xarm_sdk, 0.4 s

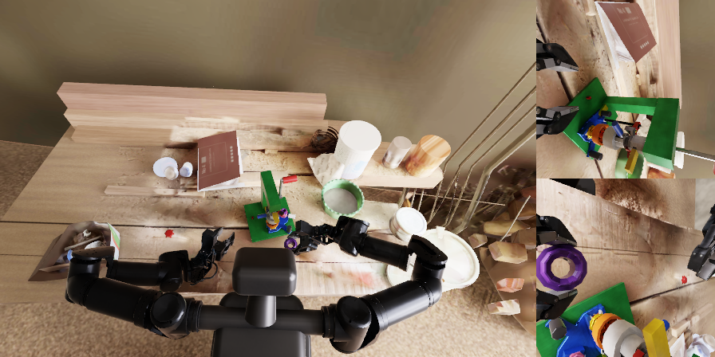R 340 -109 108, 1 70 -71, 100 -2 -1, 56. L 352 160 171, 84 -34 -41, -38 -93 0, 47. Camera -110 -7 1276, 56 0 -83, 4 -100 2
right.set_servo_cartesian([339.9, -108.7, 107.6, -179.2, -44.5, 88.3])
right.set_gripper_position(445)
left.set_servo_cartesian([352.1, 160.5, 171.0, 179.8, -65.5, -21.9])
left.set_gripper_position(377)

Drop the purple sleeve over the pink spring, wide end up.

right.set_servo_cartesian([391.7, -114.5, 114.4, -180.1, -44.6, 95.6])
right.set_gripper_position(334)
left.set_servo_cartesian([352.0, 160.4, 171.0, 179.8, -65.5, -21.8])
left.set_gripper_position(384)
